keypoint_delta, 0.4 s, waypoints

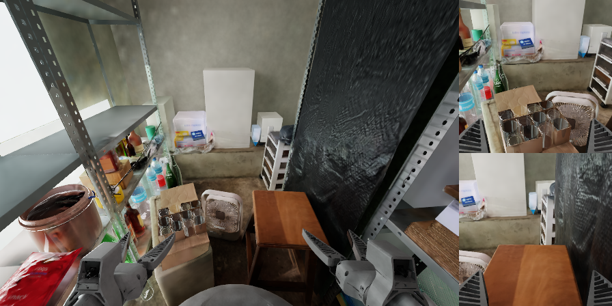R 282 442 300, 0 36 93, 100 2 -1, 119. L -225 454 299, 2 37 93, 100 0 -3, 119. Base. Camera 621, 0 50 86, 100 0 0

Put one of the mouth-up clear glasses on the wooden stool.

R500500500 L500500500 B510500499
